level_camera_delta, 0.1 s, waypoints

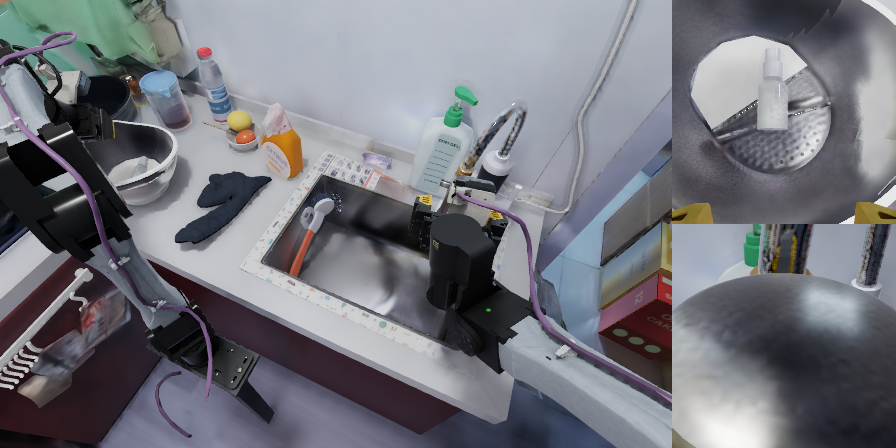R 199 466 370, 29 19 94, 96 -2 -30, 84. L -491 482 575, -4 82 57, 100 -2 9, 45. Camera 717, 0 81 59, 100 0 0

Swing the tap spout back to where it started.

R482490444500500500501 L500501500499500500501
